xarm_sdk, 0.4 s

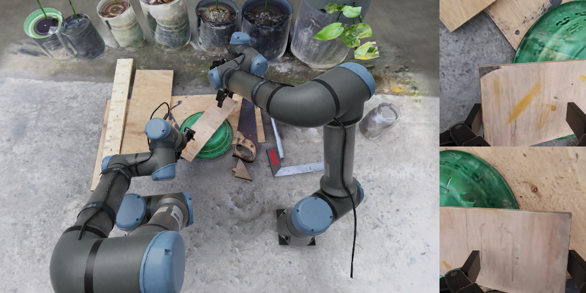R 542 -10 91, -28 18 -94, 79 -52 -34, 88. L 300 147 90, 27 -18 -95, 80 -51 32, 88. Camera -196 4 1071, 46 0 -89, 2 -100 1
right.set_servo_cartesian([542.0, -9.9, 91.3, -160.3, 0.3, 56.8])
right.set_gripper_position(850)
left.set_servo_cartesian([300.3, 147.2, 90.4, 161.2, 0.4, 57.2])
left.set_gripper_position(850)

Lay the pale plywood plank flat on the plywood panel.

right.set_servo_cartesian([538.1, -6.5, 103.6, -159.9, 0.2, 57.0])
left.set_servo_cartesian([304.6, 146.3, 105.3, 160.4, 0.2, 57.2])
left.set_gripper_position(845)
